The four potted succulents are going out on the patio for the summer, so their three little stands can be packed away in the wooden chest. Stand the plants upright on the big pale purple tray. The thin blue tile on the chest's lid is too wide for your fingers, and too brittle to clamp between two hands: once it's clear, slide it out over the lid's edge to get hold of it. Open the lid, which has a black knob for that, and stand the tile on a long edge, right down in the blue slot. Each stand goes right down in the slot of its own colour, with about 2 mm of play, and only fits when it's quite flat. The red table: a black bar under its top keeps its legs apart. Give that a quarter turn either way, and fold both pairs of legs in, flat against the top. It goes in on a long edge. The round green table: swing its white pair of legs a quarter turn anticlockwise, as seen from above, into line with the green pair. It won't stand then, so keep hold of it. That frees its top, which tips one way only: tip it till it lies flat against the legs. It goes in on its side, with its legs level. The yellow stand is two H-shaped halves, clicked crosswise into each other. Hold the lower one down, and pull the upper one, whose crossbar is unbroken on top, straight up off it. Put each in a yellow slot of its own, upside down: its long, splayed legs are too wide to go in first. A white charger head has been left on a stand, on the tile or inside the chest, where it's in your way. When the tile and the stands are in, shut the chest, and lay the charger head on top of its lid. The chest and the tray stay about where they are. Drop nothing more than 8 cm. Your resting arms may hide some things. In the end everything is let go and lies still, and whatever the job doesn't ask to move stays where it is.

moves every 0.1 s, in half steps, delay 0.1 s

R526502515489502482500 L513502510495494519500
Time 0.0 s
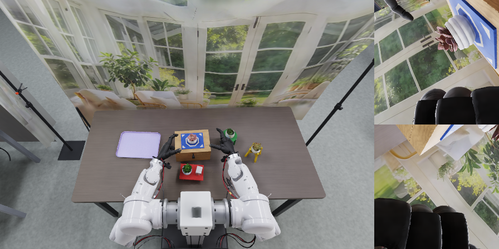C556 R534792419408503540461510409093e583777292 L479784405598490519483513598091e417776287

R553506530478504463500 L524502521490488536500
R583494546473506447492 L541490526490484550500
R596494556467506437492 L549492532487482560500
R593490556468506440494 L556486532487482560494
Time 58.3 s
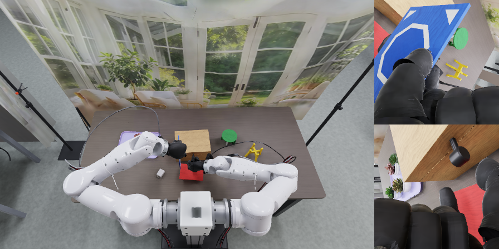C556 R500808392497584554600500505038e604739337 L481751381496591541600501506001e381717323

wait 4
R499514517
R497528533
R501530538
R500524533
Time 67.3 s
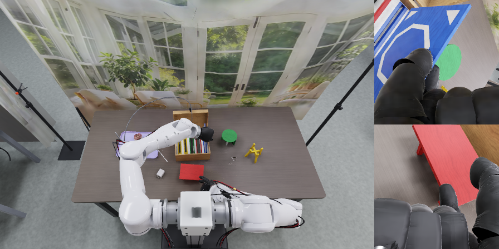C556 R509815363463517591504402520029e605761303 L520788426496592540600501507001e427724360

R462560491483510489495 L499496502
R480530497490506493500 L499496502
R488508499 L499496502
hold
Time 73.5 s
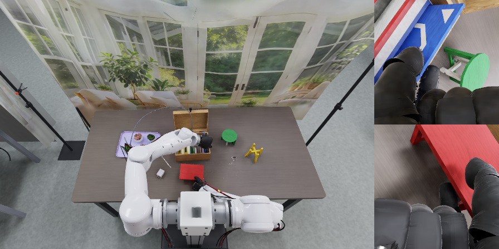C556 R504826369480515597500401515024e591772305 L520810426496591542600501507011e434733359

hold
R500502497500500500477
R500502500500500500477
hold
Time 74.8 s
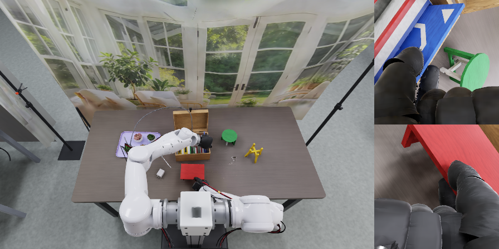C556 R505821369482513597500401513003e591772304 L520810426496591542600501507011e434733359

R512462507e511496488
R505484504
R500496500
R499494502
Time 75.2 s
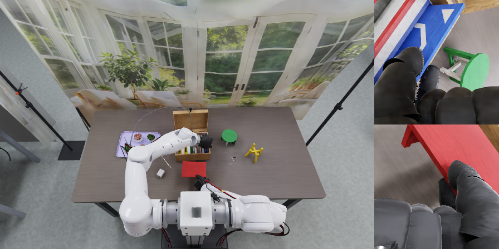C556 R507816370482512598500401513003e593771303 L520810426496591542600501507011e434733359

R500494503
R500496503
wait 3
R518492503514488495500 L500470500
R536486505527476488500 L500438500
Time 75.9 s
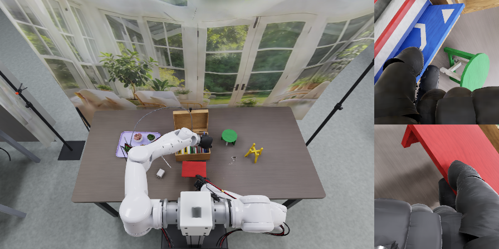C556 R508815371480510598500401510003e595769303 L520810426496591541600501507011e432733358

R559486502537466481500 L486418472501504476500
R566484503543460477500 L471420440500510454500
R573486503543458473500 L451442402495514438507
R570486503545458471500 L451448382493516427507
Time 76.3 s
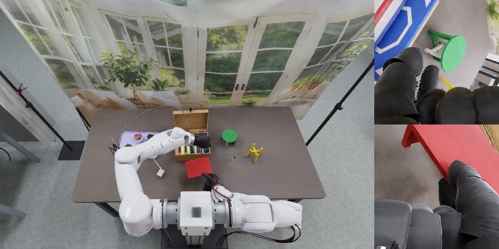C556 R518810372457487589489403480003e608758301 L517795418518589541598479502013e417731354

R565488504546462470500 L445456375490514424507
R561492506544464468500 L443458376490514424505
R554494506544466466500 L449462388492514431505
R550494508545468464500 L452470398492512438500
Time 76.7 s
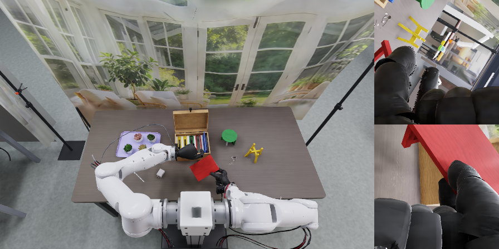C556 R529806373429472565481419444003e618745300 L508784393567567532572431494021e398738338

R541494506546470462500 L463474419495510451500
R538492506546470462500 L470484437495506464500
R532492507546474462500 L483490472497502480500
R528490509548476461500 L492502494
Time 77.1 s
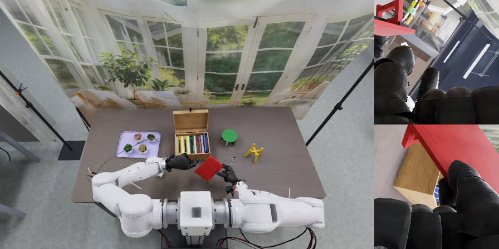C556 R535803374410476537479449416003e621739300 L501778378587543524546411493023e395743330

R521488509548478461500 L496500505
R520486510550480460500
R516486509552482462500e501500496
R513486510551484463500e499502494
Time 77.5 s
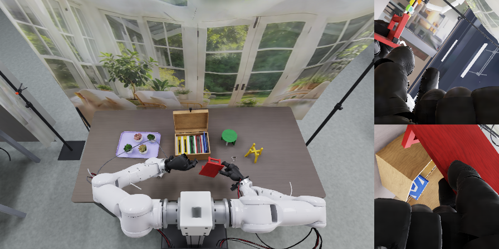C556 R538800375401494514487489402003e622737300 L501778378587542524545411494023e395744329

R508486509552484464500
R504484508552482464500
R500482510553484467500
R497478513554484468500
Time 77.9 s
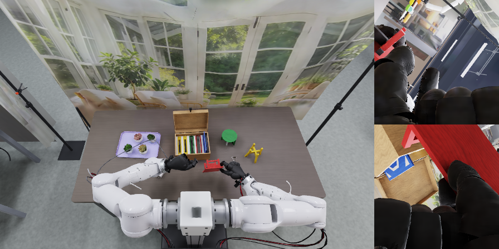C556 R539797375402518502503528404003e622737300 L501778378587542524545411494023e395744329

R493478512556482470500
R490476513556482470500
R487476510557482471500
R484474511557480471500
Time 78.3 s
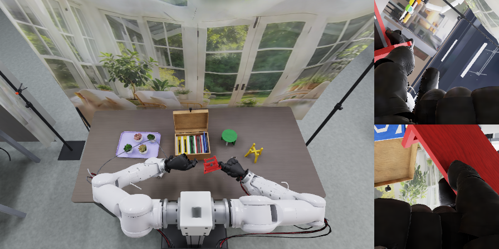C556 R537793376408540501526561425003e621737302 L501778378587542524545411494023e395744329

R482474511556476472500
R480472513555474474500
R479470514554474476500
R477468513554472476500
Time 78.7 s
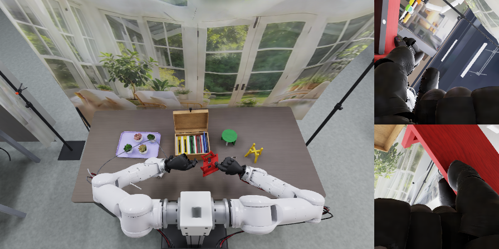C556 R532789376418557504551576460003e621737306 L501778378587542524545411494023e395744329

R473468512554468476500
R470468513554468476500
R469466514553466477500
R467464513551464476500
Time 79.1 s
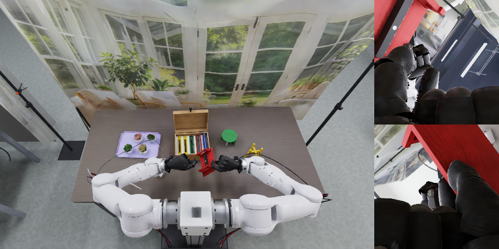C556 R527784377429569510570571504003e619737312 L501778378587542524545411494023e395744329

R467464513548466476500
R469466511546468480500
R472472507537474485500e488504526
R478476506526482489500
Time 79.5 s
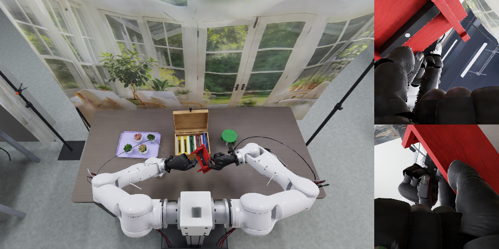C556 R522779379438576518575551542003e617737318 L501778378587542524545411494023e395744329

R488484503514490495500
R493492502
hold
hold
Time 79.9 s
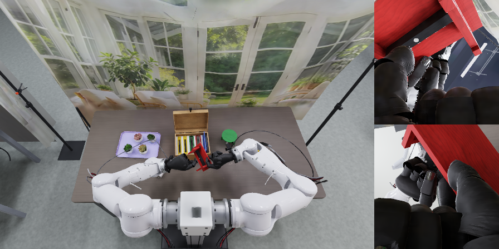C556 R519777379439577521574544551003e616737320 L501778378587542524545411494023e395744329

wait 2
L520510513
L541520526503500502500
L545520530
L537518528
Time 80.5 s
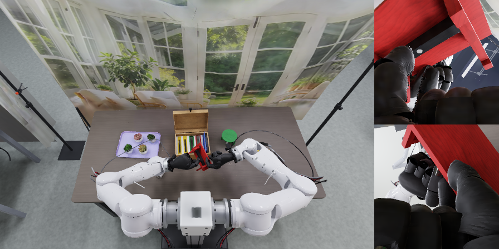C556 R519777379439577521574544551002e616737321 L506781381587542524545411493023e399746332

L519512517
L505504506
L498500503500500500476
L499500502500500500476
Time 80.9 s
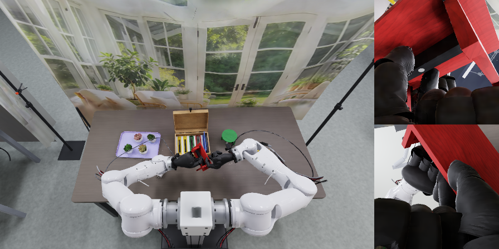C556 R519777379439577521574544551003e616737321 L509782383587542525545411492016e403748335

L499502502500500500494
L499500502500500500494
L499500502500500500494
L499500502511504508494
L499500502523510515494
L499500502531514521494
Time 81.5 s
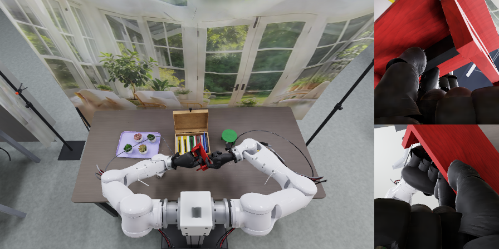C556 R519777379439577521574544551003e616737321 L509783383586544525548413486009e403747335

L499500502533516523494
L499498502533516523494
L499498502533514523494
L499498502534514521494
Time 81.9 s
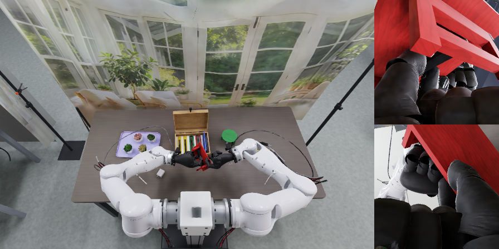C556 R519777379439577521574544551002e616737321 L509783384581551527558428461009e402741340

L499498502534516521494
L499498502533516523494
L500496500535516524494
L500496500535514524494
